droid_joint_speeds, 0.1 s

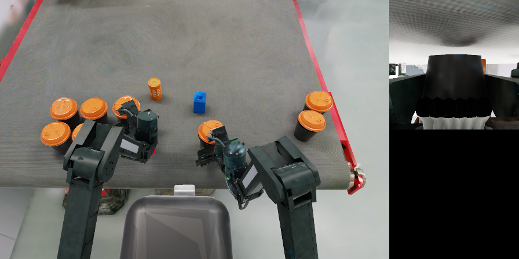R joints 21 129 46 64 -1 -2, 460 -60 45, 85 38 -37, -41 91 -1, 67. L joints -17 140 74 40 -45 -18, 556 237 43, 78 52 -36, -55 84 2, 67. Camera -17 -1 842, 55 0 -84, 2 -100 2

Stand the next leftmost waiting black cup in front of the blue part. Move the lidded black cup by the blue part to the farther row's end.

[0.13, 0.29, 0.24, 0.14, 0.05, 0.03, 0.36, 0.01, 0.24, 0.10, 0.12, 0.02, -0.01, 0.37]
